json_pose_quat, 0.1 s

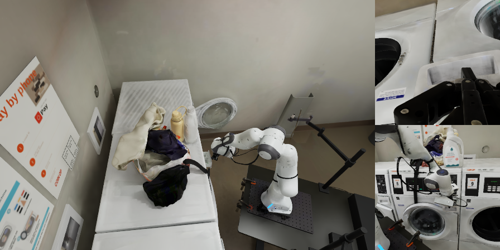R 509 -188 -278, 35 5 -93, -15 99 -1, 0. Camera 394 829 1170, 22 -66 -72, -95 -32 0
{"arm": {"position": [0.509, -0.188, -0.278], "rotation": [0.180, -0.074, 0.981, 0.011], "gripper": 0.000}}

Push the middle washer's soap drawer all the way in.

{"arm": {"position": [0.542, -0.177, -0.277], "rotation": [0.182, -0.073, 0.980, 0.012]}}
